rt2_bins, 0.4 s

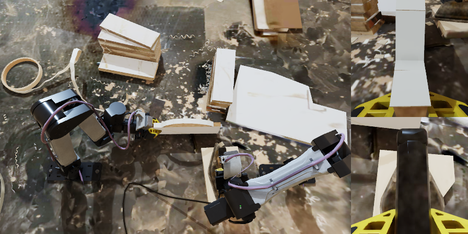R -13 -153 115, 63 6 -77, 15 -99 5, 26. L 161 85 43, 3 -96 -29, -100 -3 -1, 16. Camera -179 6 962, 39 1 -92, 1 -100 -1

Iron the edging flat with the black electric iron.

0 128 128 133 128 129 131 255 128 128 128 128 128 128 255
